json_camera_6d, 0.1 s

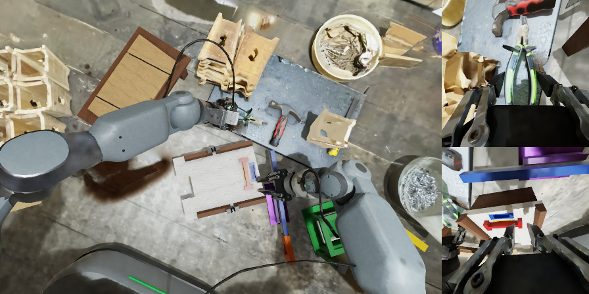R 125 124 837, -53 16 83, 15 98 -10, 27. L 48 -116 955, 51 -7 86, -20 96 20, 65. Camera 1003, 0 -9 -100
{"right": {"position": [0.125, 0.124, 0.837], "rotation": [0.832, -0.073, 0.550, 0.151, 0.984, -0.098], "gripper": 0.027}, "left": {"position": [0.048, -0.116, 0.955], "rotation": [0.836, 0.274, -0.476, -0.202, 0.959, 0.198], "gripper": 0.065}}

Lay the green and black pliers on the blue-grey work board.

{"right": {"position": [0.125, 0.125, 0.837], "rotation": [0.831, -0.073, 0.551, 0.151, 0.984, -0.098], "gripper": 0.028}, "left": {"position": [0.050, -0.117, 0.953], "rotation": [0.834, 0.273, -0.480, -0.199, 0.959, 0.201], "gripper": 0.023}}
